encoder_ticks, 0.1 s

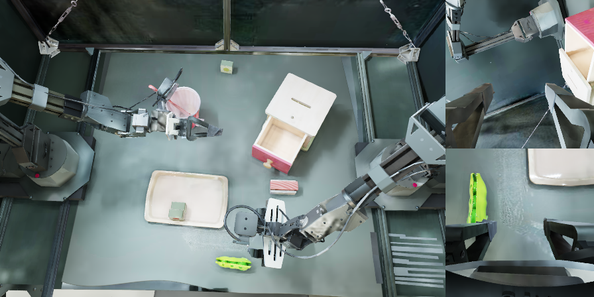R joints 34 10 29 -39 33 69, -182 -80 62, 6 49 -87, 100 -9 2, 56. L joints 8 -2 52 12 -48 -73, 26 11 224, -1 -100 -4, 40 4 -91, 56. Camera -317 -21 955, 38 2 -92, 3 -100 -1
2433,2159,2376,1606,2429,2837,56,2138,2021,2636,2179,1506,1212,56

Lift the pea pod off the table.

2446,2148,2373,1613,2435,2842,56,2149,2020,2629,2191,1496,1018,56
